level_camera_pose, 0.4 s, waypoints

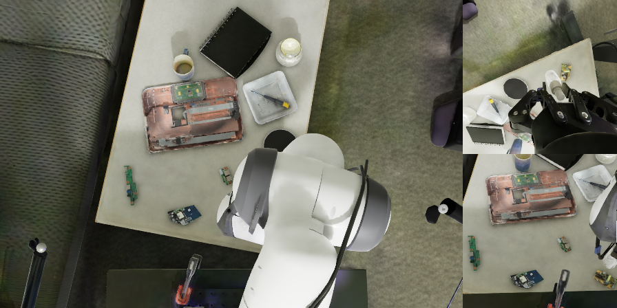R 120 1372 94, 0 100 0, -57 0 -82, 45. Camera 1470, 0 99 15, 100 0 0
R530843273500600500443500418045

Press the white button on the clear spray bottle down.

R530840273500600500443500418050
